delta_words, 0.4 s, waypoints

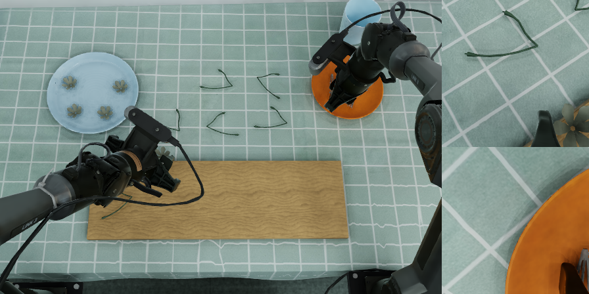R 257 831 412, -10 99 9, 66 0 75, 14. L -95 792 265, 32 83 45, 81 0 -58, 33. Camera 847, 2 94 34, 100 -2 0

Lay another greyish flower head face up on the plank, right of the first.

R right 0 tipaway 0 open 1 L left 10 down 24 near 33 tipaway 4 cw 2 tipright 3 close 12
